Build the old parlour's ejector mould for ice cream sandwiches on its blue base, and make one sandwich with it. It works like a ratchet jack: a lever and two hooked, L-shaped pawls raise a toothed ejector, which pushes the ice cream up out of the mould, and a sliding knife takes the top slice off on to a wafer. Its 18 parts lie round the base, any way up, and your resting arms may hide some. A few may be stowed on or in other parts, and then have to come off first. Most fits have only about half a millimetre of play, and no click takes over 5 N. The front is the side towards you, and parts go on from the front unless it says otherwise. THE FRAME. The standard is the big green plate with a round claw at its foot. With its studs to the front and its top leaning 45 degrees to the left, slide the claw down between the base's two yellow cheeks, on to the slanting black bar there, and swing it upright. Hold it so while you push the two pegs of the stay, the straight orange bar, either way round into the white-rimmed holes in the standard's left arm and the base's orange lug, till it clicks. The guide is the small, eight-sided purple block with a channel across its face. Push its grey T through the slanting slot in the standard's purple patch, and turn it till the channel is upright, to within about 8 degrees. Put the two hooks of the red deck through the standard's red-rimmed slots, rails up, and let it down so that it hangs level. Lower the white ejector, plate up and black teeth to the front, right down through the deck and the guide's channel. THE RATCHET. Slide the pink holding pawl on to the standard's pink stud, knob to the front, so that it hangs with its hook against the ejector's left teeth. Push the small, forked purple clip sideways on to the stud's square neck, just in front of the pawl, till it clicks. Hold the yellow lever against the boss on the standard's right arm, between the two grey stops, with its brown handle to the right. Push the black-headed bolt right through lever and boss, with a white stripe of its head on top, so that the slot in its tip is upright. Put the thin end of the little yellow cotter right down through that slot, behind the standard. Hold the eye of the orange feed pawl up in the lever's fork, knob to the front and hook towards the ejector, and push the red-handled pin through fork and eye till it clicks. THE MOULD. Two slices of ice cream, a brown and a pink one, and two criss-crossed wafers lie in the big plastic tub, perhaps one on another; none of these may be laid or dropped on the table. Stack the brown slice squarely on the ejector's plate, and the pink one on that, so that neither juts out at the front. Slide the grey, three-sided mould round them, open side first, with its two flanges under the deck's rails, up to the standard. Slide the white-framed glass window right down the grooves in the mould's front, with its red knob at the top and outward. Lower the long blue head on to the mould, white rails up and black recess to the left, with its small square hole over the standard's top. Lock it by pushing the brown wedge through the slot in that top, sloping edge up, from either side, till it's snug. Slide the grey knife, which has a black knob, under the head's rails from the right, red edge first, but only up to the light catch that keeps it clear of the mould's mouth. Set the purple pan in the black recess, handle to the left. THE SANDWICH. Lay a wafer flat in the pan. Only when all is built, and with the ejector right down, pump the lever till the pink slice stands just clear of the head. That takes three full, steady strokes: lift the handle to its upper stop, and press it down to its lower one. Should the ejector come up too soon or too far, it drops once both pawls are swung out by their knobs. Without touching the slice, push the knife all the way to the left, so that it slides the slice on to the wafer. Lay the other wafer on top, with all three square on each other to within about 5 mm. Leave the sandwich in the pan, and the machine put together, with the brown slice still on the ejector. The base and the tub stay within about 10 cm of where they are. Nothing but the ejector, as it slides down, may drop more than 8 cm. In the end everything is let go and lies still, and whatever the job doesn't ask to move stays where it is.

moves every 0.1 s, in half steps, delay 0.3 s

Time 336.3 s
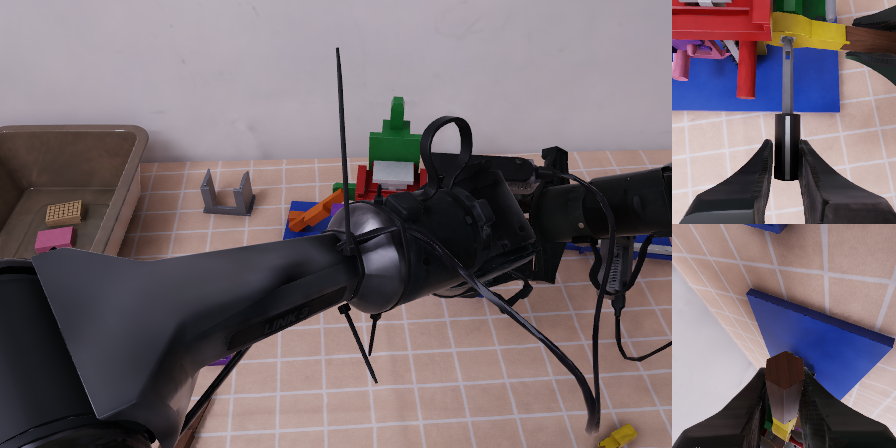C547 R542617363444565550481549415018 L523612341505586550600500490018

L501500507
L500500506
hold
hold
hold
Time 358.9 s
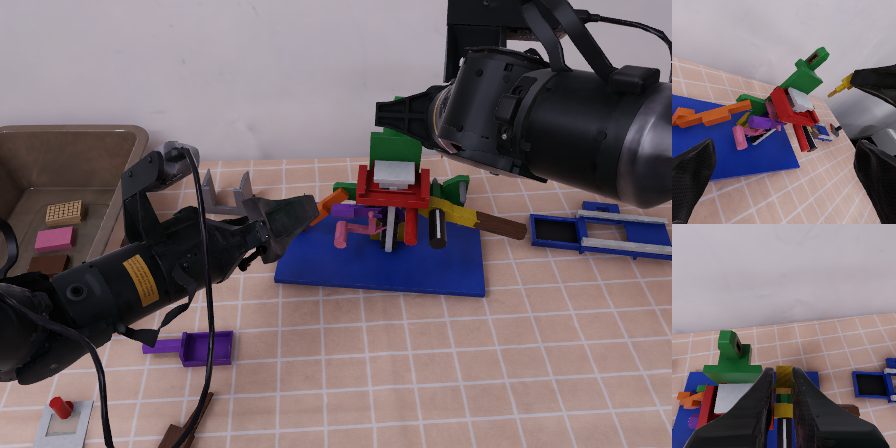C547 R527582366506562578600502491011 L485595347570522567561433458100

R496548513493500499490
R497536508
R497532506
R497530503
R497534503
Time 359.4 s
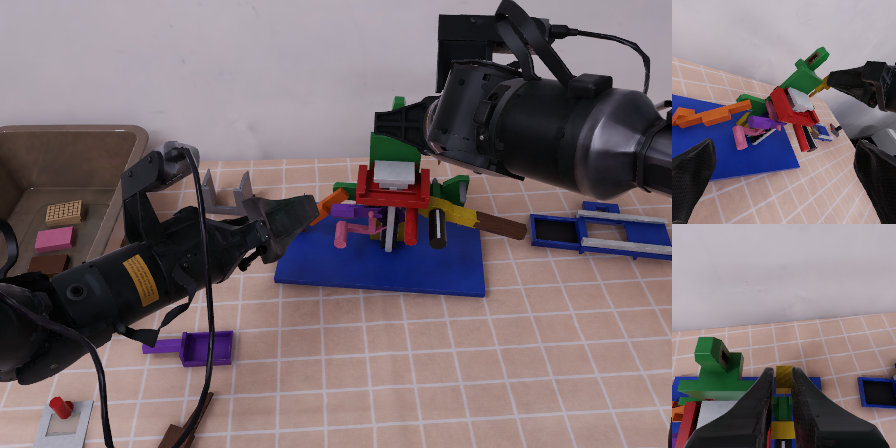C547 R527589371507564576600500491011 L485595347570522567561433458100

R499538501
R500540500496500496490
R500538500496500496490
R500532500496500496490
R500526500
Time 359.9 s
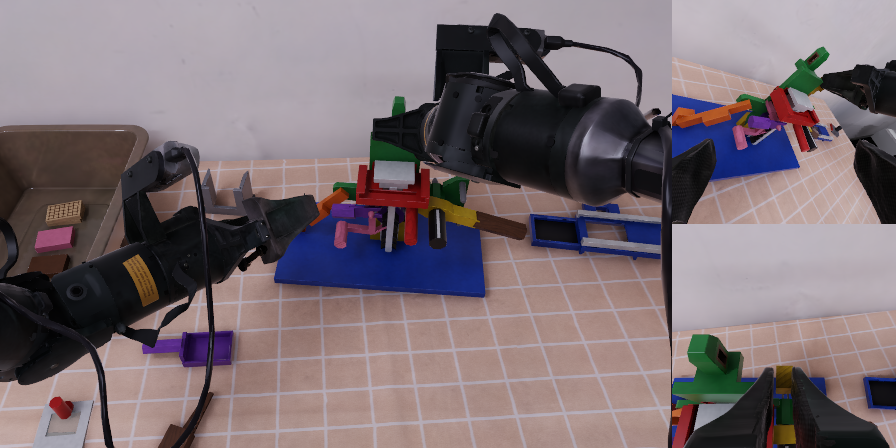C547 R526591372507564577600501490011 L485595347570522567561433458100

R501522499
R501520499
R501520499
R501518499
R501512499
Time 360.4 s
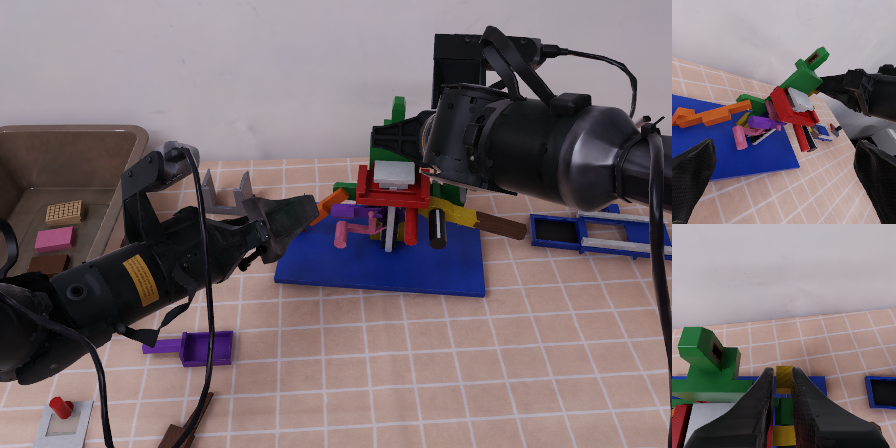C547 R527593372507564576600500490011 L485595347570522567561433458100

R500504500
hold
hold
hold
R500500500
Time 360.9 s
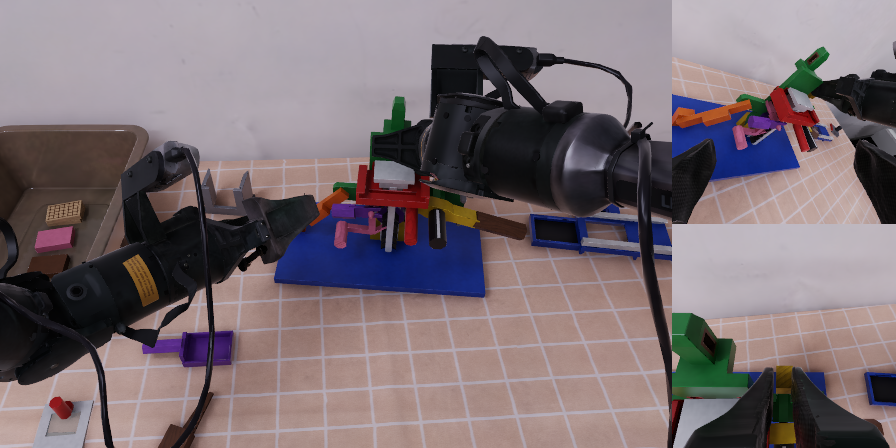C547 R527596372508565575600499490011 L485595347570522567561433458100

R501500499501502504490
R503502500
R503502500503502506490
hold
R501500499
R501498499
R501500499
hold
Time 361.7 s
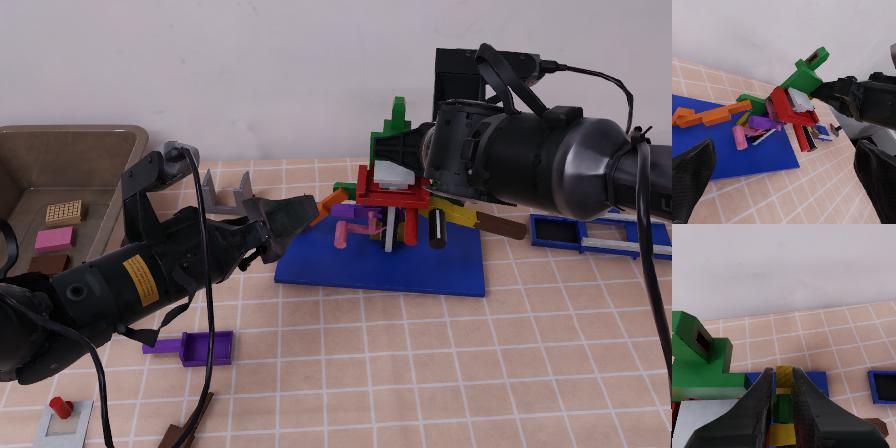C547 R527597372507565576599501489011 L485595347570522567561433458100

R500500500
R500500500
R500502500
R500504500
R500506500
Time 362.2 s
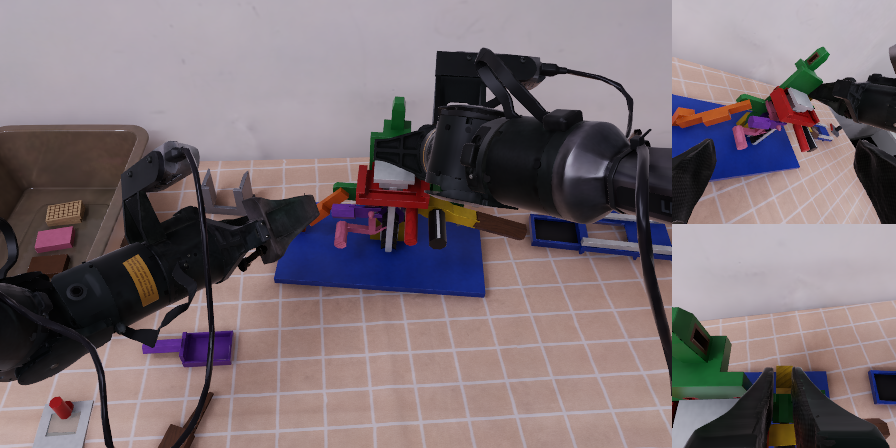C547 R527598372507565576599501489011 L485595347570522567561433458100

R500506500
R500508500
R499506499
R499506499
R499506499
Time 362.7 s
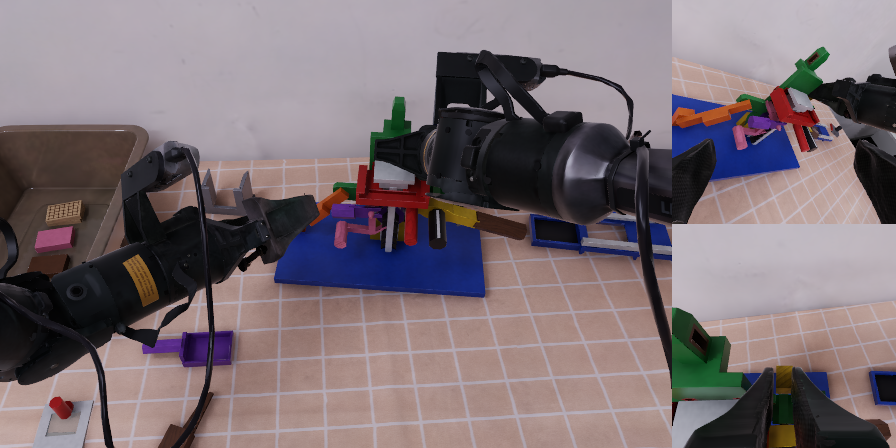C547 R527598372507564576599502489011 L485595347570522567561433458100

R499506499
R499504499
R499504499
hold
hold
hold
